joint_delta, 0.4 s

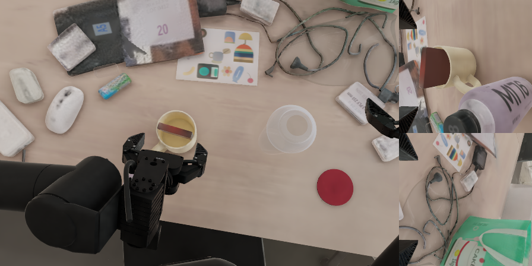R joints 13 -11 -47 -134 18 52 80, 375 -445 181, 78 28 -56, 35 -93 2, 108. L joints -53 37 -83 -142 -68 -13 -99, 293 6 150, 54 -12 -83, 24 97 1, 108. Camera 194 -47 807, 17 -1 -99, -6 -100 0

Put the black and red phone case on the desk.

L505499470570456499569500
